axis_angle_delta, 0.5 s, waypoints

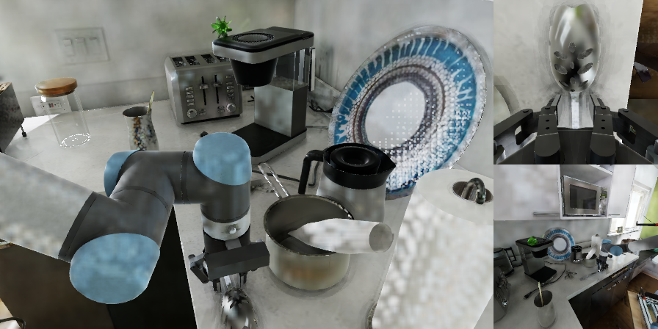R 541 -1 24, 0 11 -99, -100 1 0, 34. Camera 459 -420 534, 24 82 -52, 95 -30 -3

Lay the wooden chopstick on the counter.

position: -1.7 5.6 8.7; rotation: -0.27 -0.59 0.76 12.8; gripper: 4.7
